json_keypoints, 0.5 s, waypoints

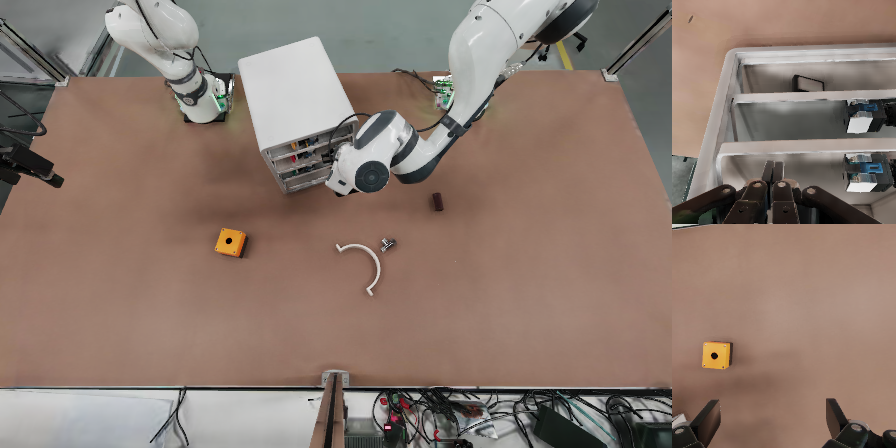R 568 -557 462, 7 1 -100, -9 -100 -2, 85. L 312 17 190, -66 -20 -72, 31 -95 -2, 0. Camera 826 28 938, -33 -2 -94, 0 100 -2
{"right": {"points": [559.4, -557.8, 581.8, 572.5, -504.5, 462.8, 563.1, -609.0, 461.3]}, "left": {"points": [391.6, 41.1, 276.0, 315.0, 7.2, 189.5, 308.7, 26.5, 189.9]}}

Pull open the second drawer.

{"right": {"points": [559.3, -557.8, 581.8, 572.5, -504.5, 462.9, 563.1, -609.1, 461.3]}, "left": {"points": [393.2, 41.4, 247.6, 317.8, 4.4, 161.2, 311.1, 23.6, 161.3]}}
